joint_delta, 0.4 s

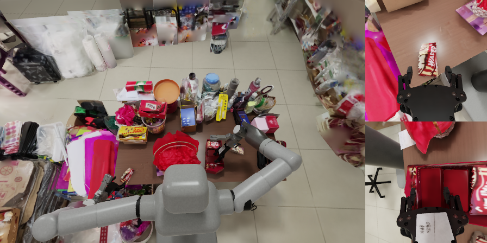R joints -76 121 44 -92 57 15 65, 312 -225 105, -30 55 -78, 91 -9 -41, 58. L joints -29 112 106 -109 -64 -39 -13, 204 412 71, 68 -38 -62, -47 -88 2, 69. Camera -99 14 1334, 49 -3 -87, -6 -100 -1

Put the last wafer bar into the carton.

R629397476486398564525511 L500500500500500500500501
